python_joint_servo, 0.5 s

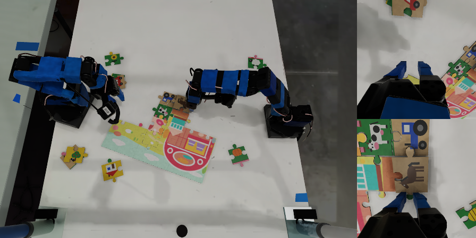R joints 11 44 -31 77 -96, 40 -51 19, 0 0 -100, 96 -27 0, 10. L joints -20 -49 62 66 17, 18 174 57, 2 -20 -98, 36 -91 20, 17. Camera -262 -18 636, 37 2 -93, 8 -100 1
right.servo_j([0.196, 0.768, -0.535, 1.342, -1.672])
right.gripper.move(0.010)
left.servo_j([-0.350, -0.858, 1.081, 1.148, 0.300])
left.gripper.move(0.017)

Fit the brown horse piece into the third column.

right.servo_j([0.203, 0.795, -0.564, 1.360, -1.652])
right.gripper.move(0.009)
